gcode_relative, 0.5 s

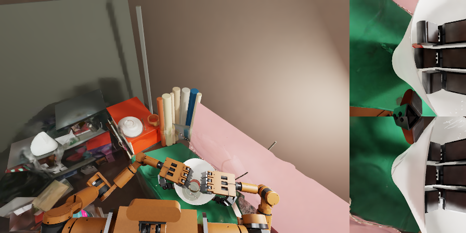R 228 -280 177, -4 0 -100, -83 -55 3, 0, tips -132 -61 123, -117 -75 98, -84 -91 91, -65 -118 80. L 277 -85 162, 2 3 -100, 42 -91 -2, 0, tips -131 69 120, -114 81 90, -83 100 92, -60 123 81. Camera -52 -51 1210, 66 0 -75, 3 -100 3

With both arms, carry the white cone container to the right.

T1 G91 G1 X-0.3 Y-2.8 Z2.6 A0.3 B0.4 C-0.2 S44.9
T1 M100 (thumb) -0.1 7.0 6.9
T1 M100 (index) -25.1 -26.5 30.5
T1 M100 (middle) -33.9 -37.1 37.5
T1 M100 (ring) -31.2 -36.4 35.5
T2 G91 G1 X0.4 Y3.6 Z1.1 A0.0 B0.0 C0.3 S44.6
T2 M100 (thumb) -0.7 -5.8 5.5
T2 M100 (index) -23.6 28.8 36.1
T2 M100 (middle) -30.1 36.5 34.8
T2 M100 (ring) -28.4 36.8 34.0
